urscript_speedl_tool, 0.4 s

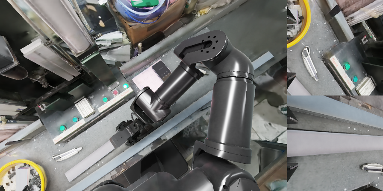R -110 735 -67, -50 79 -36, -59 -1 81, 69. L -456 547 -225, 0 85 53, 100 0 0, 83. Camera 759, 0 98 20, 100 0 0

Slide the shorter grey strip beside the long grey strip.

speedl(in_tool([-0.004, 0.000, 0.004, 0.00, 0.00, 0.00]), a=5) # right
rq_move(185) # right
speedl(in_tool([0.000, 0.000, 0.000, 0.00, 0.00, 0.00]), a=5) # left
rq_move(58) # left
